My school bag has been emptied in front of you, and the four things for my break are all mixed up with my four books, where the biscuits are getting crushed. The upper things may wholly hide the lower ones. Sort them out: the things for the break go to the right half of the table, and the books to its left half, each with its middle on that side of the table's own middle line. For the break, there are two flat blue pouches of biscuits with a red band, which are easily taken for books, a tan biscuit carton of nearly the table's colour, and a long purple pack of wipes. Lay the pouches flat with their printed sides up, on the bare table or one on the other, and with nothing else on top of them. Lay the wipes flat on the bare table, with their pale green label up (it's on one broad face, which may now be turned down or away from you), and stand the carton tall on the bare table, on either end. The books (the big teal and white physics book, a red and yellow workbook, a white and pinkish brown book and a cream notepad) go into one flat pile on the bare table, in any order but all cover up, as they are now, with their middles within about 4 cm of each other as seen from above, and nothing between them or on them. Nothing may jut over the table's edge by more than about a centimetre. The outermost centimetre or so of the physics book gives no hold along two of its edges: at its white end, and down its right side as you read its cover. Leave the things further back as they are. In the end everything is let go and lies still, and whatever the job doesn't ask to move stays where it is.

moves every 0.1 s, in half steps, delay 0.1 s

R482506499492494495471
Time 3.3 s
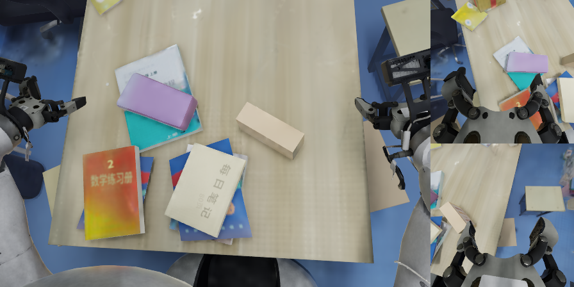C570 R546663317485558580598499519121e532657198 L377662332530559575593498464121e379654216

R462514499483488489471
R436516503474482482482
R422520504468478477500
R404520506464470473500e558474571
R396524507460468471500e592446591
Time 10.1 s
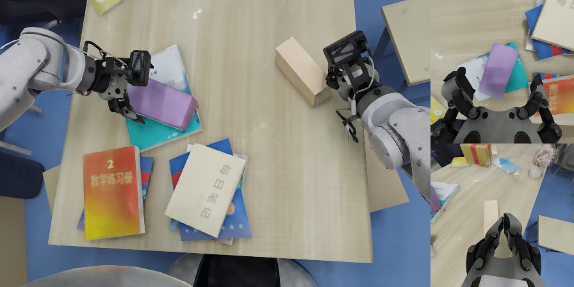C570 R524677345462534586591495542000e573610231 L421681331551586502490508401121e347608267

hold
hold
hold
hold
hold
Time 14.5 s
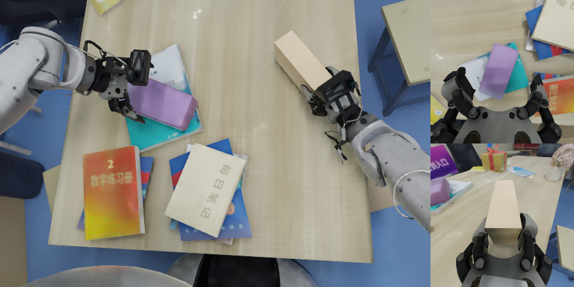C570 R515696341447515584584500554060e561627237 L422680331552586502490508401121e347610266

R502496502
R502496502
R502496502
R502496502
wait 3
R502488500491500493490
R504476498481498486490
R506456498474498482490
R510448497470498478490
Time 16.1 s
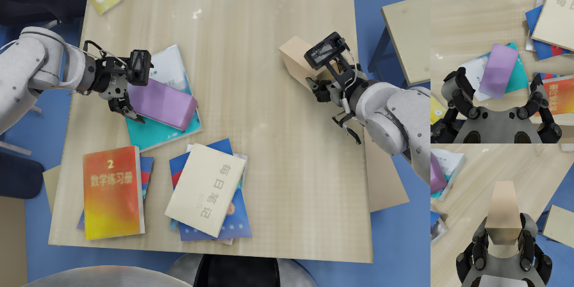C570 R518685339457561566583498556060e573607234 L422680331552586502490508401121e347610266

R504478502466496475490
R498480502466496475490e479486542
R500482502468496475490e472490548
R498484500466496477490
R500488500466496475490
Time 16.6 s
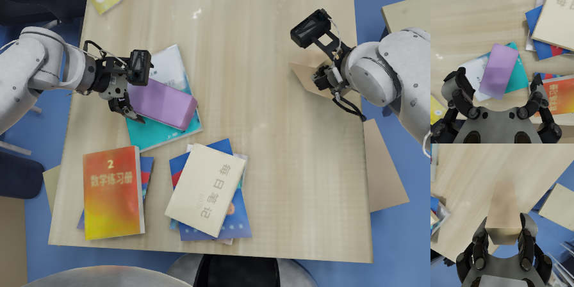C570 R521681336473588540581498558060e569601243 L422680331552586502490508401121e347610266

R502494502466494473490
R502502500464494473490
R502510500466496473490
R500514500466496475490
R500514498466496477490
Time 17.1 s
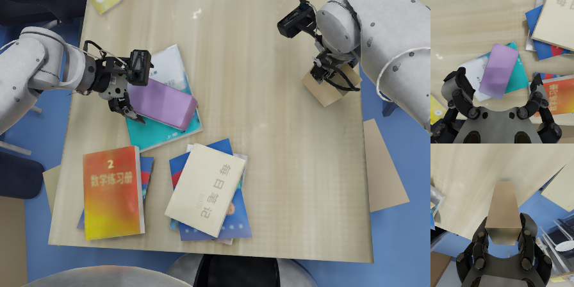C570 R523681335495600508579499561060e554598259 L422680331552586502490508401121e347610266

R500514500470498476490
R496524500481498484490
R496534498487498491490
R500524494494500495490
R500512494
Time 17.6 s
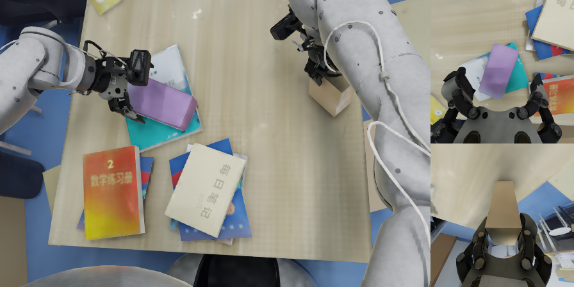C570 R524686335508599490578500563060e536601269 L422680331552586502490508401121e347610266

R502504496
R504504498
R506504498
R504504498
hold
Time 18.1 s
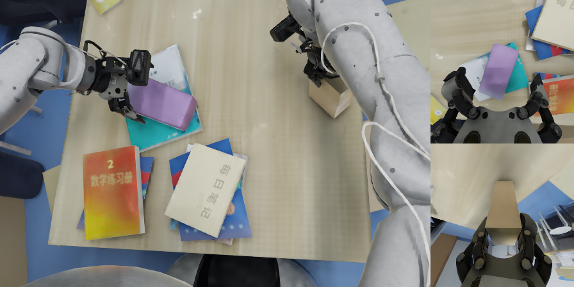C570 R523686335509599489578500562060e535601269 L422680331552586502490508401121e347610266

hold
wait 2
R500506500
R500512500
R500514500
R500514500
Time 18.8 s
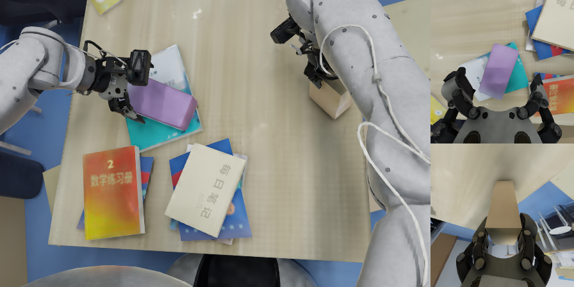C570 R524688335510599489578499563060e534602269 L422680331552586502490508401121e347610266

R500510500
R500500500
hold
hold
hold
R500500500500500500533
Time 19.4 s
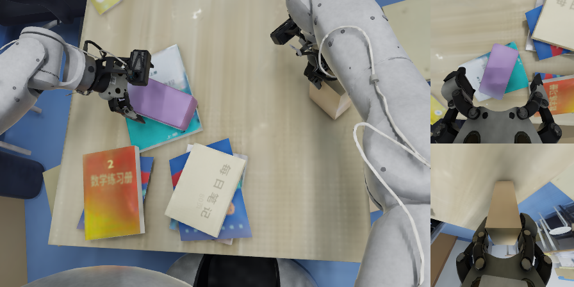C570 R524689335510599489578499563060e533603269 L422680331552586502490508401121e347610266

R500500500500500500533
R500500500500500500528
R500500500500500500509
hold
hold
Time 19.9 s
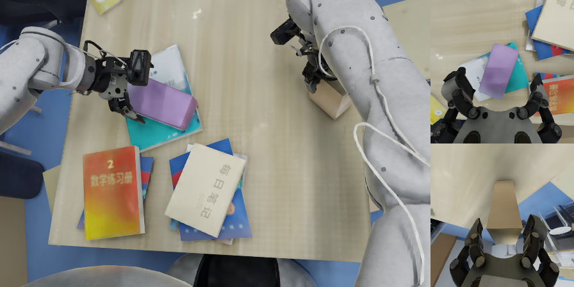C570 R524689335510599489578499563092e534602269 L422680331552586502490508401121e348609267

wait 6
R500480500 L502512502500508506500
R500462500 L504524504499516510500
R500442504 L505536510499524516500
R500432504 L501546514500530520500
R500440504 L501546514500530522500
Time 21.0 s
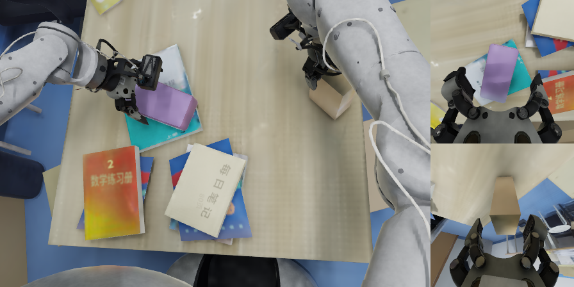C570 R524681334510599488578500563092e536599269 L424687332546589494477505403121e355602274

R500452504e512458501 L497544516500528522500
R500474502e504464502 L497534512499522516500e585474535
R506488505 L497526510499518514500
R500496502 L495514508501510508500
L498504504
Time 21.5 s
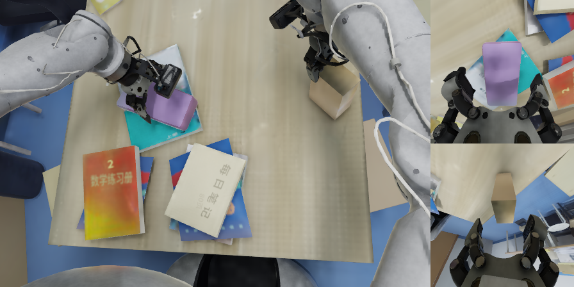C570 R524674335510599489578499563092e538592269 L424696334532594485457500410121e374594284

L496500502
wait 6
L498518500
L498536500
L500550494498498502500
L502554494
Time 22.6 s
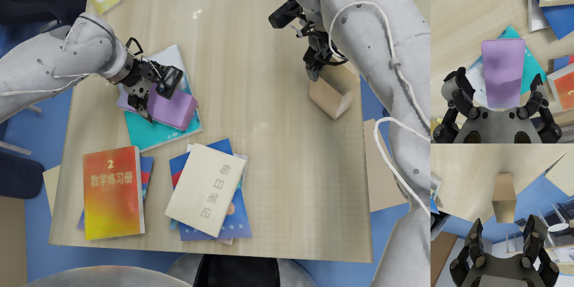C570 R524673335510599489578499563092e538592269 L424700335531594486457500410121e377597284

L500548496e534522501
L498542494e532518499
L494528497
L500516496
L502508498500500500460
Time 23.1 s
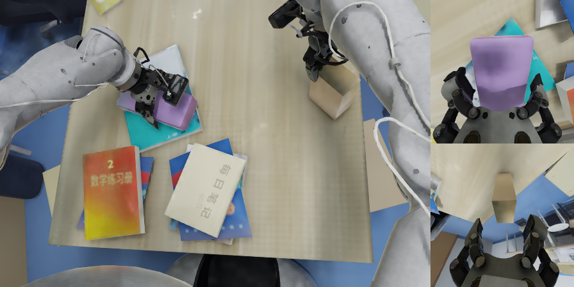C570 R524673335510599489578499563092e538592269 L424709334531594485458500409121e383602284

L502504498500500500460
L502502498500500500460
L502502498500500500460
L502502498500500500460
hold
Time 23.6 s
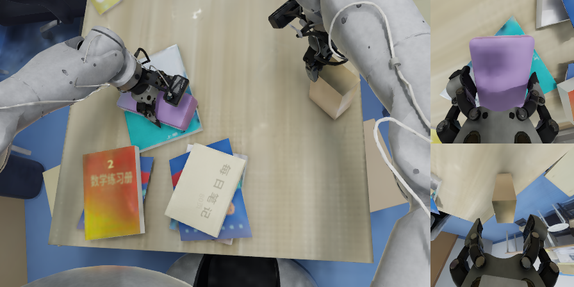C570 R524673335510599489578499563092e538592269 L424709334531594486458500409109e383603284

L502498498
L502494498
L500482498
L500474500e499464508
L500458506e497452510
